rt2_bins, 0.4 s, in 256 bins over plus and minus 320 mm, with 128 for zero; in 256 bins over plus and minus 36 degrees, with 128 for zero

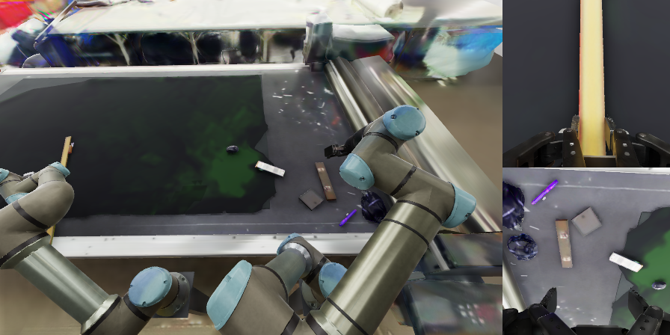R 374 -356 423, 48 2 -88, -2 100 1, 88. L 451 1040 27, 24 10 -97, 39 -92 0, 33. Camera -109 -38 974, 62 1 -78, -1 -100 -2

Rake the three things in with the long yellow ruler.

0 128 128 128 128 128 128 0 129 124 128 129 128 97 255
